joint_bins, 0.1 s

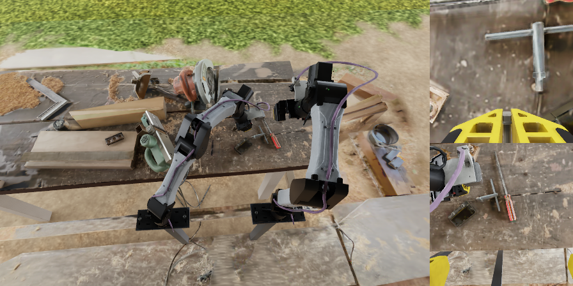R joints -13 77 97 -84 -7 -12, 269 -270 303, 44 2 -90, 2 -100 -1, 94. L joints -39 141 122 -53 16 38, 396 -152 49, 6 -41 -91, -98 -18 2, 6. Camera -198 22 935, 50 -2 -87, -5 -100 -1

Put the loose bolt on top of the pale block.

128 128 128 128 128 128 255 132 114 116 130 130 128 0
